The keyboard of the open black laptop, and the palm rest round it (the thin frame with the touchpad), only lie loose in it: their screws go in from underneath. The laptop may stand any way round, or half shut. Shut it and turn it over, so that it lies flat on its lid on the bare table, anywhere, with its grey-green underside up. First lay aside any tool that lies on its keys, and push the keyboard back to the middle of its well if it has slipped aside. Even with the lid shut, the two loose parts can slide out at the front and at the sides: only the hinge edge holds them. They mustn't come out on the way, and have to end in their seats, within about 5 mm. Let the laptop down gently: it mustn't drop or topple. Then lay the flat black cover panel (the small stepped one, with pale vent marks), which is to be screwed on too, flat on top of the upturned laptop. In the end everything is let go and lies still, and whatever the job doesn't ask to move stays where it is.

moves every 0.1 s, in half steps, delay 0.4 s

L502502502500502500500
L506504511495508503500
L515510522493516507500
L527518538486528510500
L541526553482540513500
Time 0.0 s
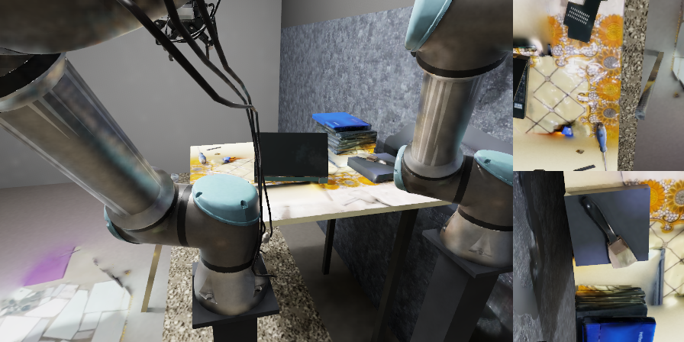C524 R630512488490587549402500481088 L457512452493588547402502482087

L552534569477552517500
L563544580473562518500
L573554592469572520500
L584564600466582521500
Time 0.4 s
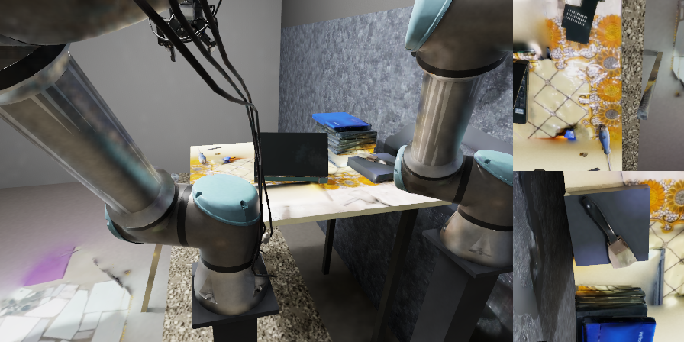C524 R630512488490587549402500481088 L458513455493589545401499488087

L593576605464588521500
L603588609463594519500
L611598608461600516500
L615608606461602514500
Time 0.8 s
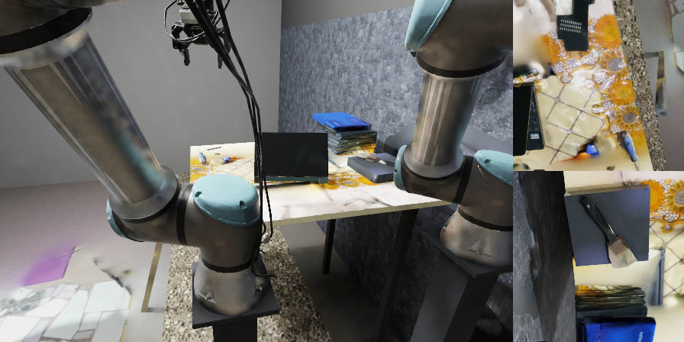C524 R630512488490587549402500481088 L465518464497593536401491513087

L620616601462604512500
L621622595462604510500
L622628589463602506500
L620630579463598503500
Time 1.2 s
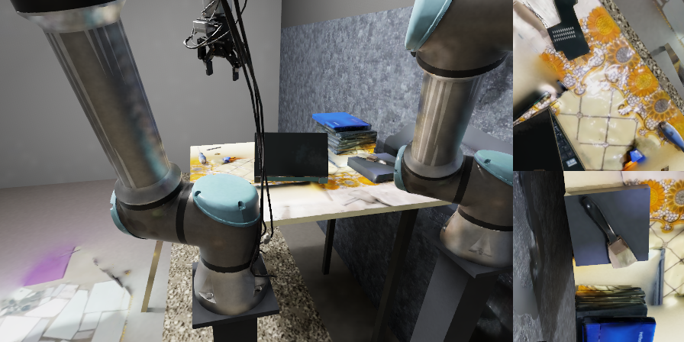C524 R630512488490587549402500481088 L477528477500598522414488550087

L615630570464592501500
L606626559466586499500
L598618549470578497500
L587608539472570496500
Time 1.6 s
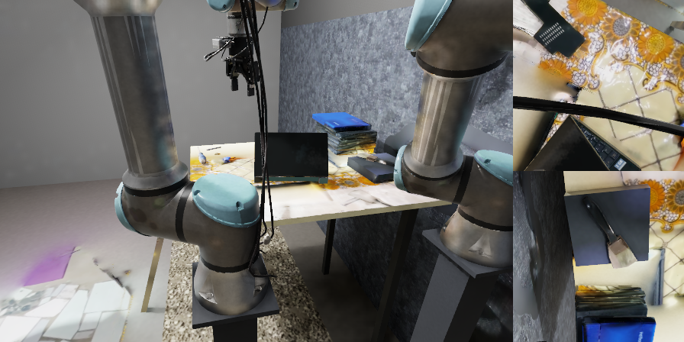C524 R630512488490587549402500481088 L491543489501600506444496583087

L574594531477560494500
L561578523481548495500
L544558517486534496500
L529538510492522497500
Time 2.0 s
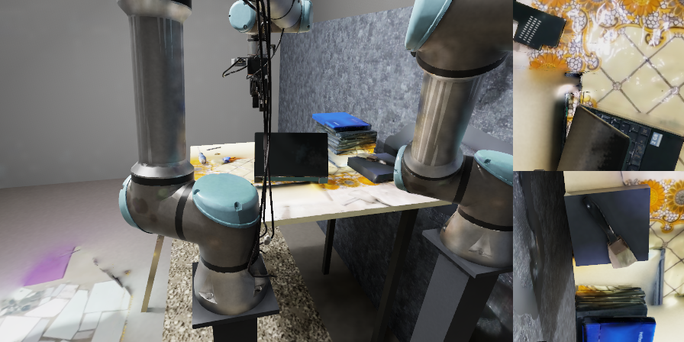C524 R630512488490587549402500481088 L504558496501600491478509597087

L517522505494512499500
L510510501498506500500
L506504501
L504502501
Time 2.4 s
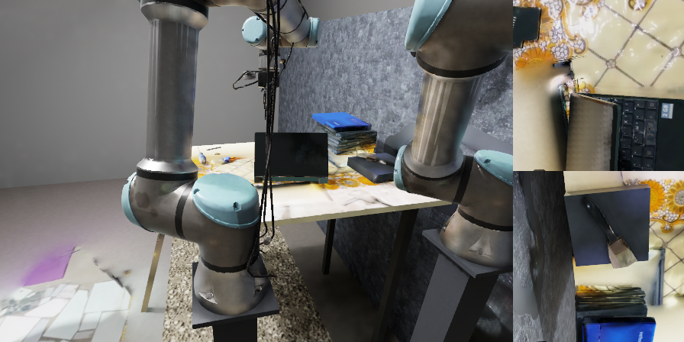C524 R630512488490587549402500481088 L512568499500598483499517598087

hold
hold
hold
hold
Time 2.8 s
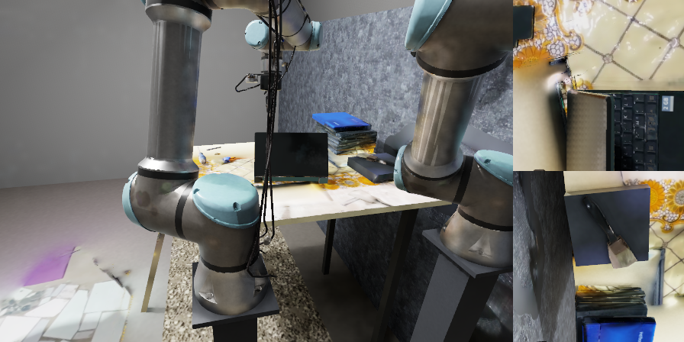C524 R630512488490587549402500481088 L513569500499598481503519598087

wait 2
R500500500500500500478 L499510496500500500463
R500500500500500500478 L500522490500500500463
R500498500500500500478 L498532484500500500463
L499538478
R500498500500500500487 L498540475500500500476
L498540475500498500491
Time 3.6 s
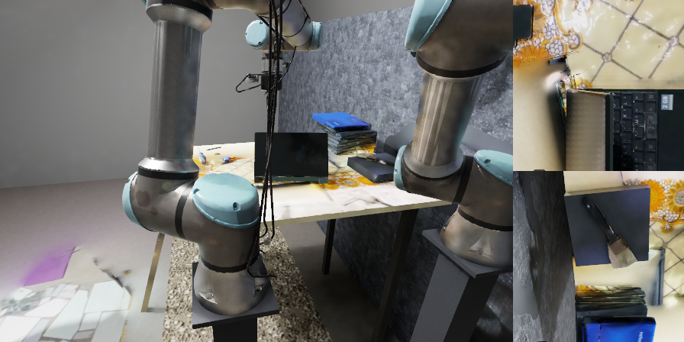C524 R630512488490587549402500481088 L514570500499598481503519598087

L498540473
L498540471
L499540469
L500532474
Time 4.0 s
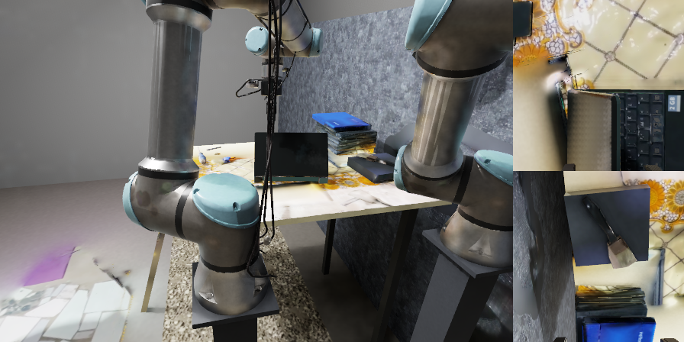C524 R630512488490587549402500481066 L514575497499598481503519598050

L501520470502500498500
L499508464506500499500
L500500458510500500500
L499494455512500500500
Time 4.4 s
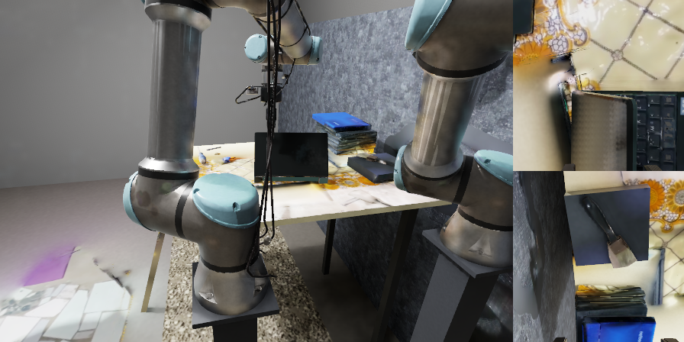C524 R630512488490587549402500481066 L513579495499598481503519598050

L497492451514500500500
L497490451514500500500
L497490451514500500500
L496490457512500500500
